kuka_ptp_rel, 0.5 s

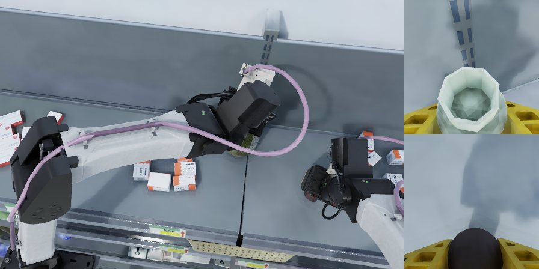R joints 8 68 34 -30 1 24, 261 -278 55, 44 4 -90, -25 -95 -16, 36. L joints -57 114 95 -19 -35 -21, 377 -91 199, 83 -23 -51, -29 -96 -5, 40. Camera -75 -48 801, 50 7 -86, 14 -99 0

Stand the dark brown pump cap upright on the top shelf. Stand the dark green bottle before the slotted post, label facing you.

R: PTP_REL {A1 1.22, A2 -5.87, A3 -12.66, A4 20.91, A5 1.71, A6 -10.97}
R: GRIP(0.0)
L: PTP_REL {A1 6.46, A2 -3.75, A3 -6.10, A4 6.16, A5 22.63, A6 13.63}
L: GRIP(0.0)
